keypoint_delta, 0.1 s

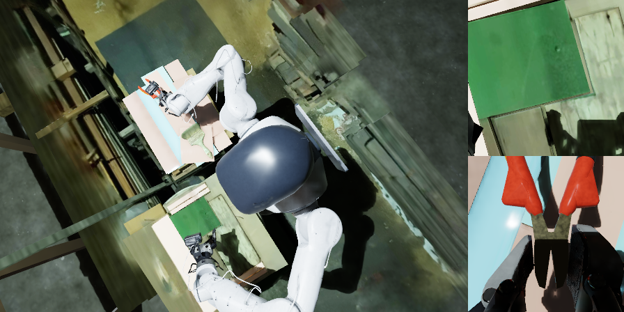R -411 1187 538, -61 66 45, 59 0 81, 26. L -151 1072 -186, -23 70 68, 95 0 32, 112. Camera 1297, 0 99 17, 100 0 0

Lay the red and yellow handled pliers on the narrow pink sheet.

R492504507520497534491497491 L502503500507500500498502498
